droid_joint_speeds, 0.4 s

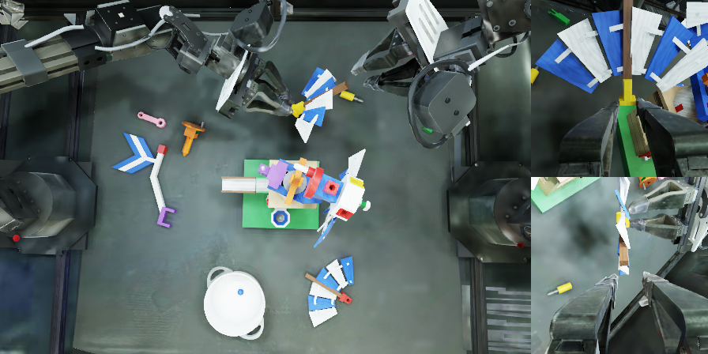R joints -44 -16 20 32 60 -115, 187 -132 258, -3 63 -78, 47 69 55, 21. L joints 40 19 12 98 -58 -96, 172 -28 163, -38 -84 -39, -87 19 46, 15. Camera 2 -4 694, 9 2 -100, 1 -100 -2

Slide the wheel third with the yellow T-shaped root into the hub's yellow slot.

[0.00, 0.00, 0.00, 0.00, 0.00, 0.00, 0.65, -0.02, -0.02, 0.06, -0.11, 0.02, 0.04, 1.00]
